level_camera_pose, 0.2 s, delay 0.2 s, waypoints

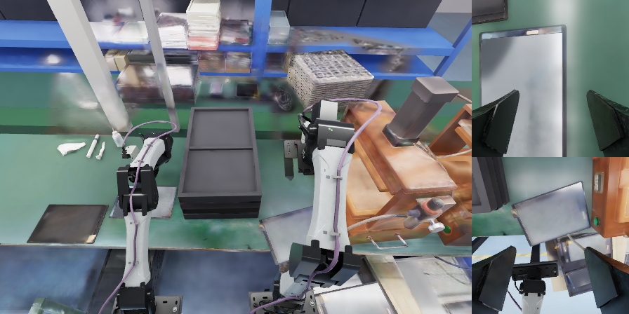R 213 557 415, 8 90 44, 100 -7 -4, 87. L -385 813 570, -77 63 -11, 2 20 98, 87. Camera 865, 1 75 66, 100 -1 0
R553639354508590544600493496087 L404703393423563489502520598087

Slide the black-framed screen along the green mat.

R551632356503583556600497500087 L404704393424564489502519598087
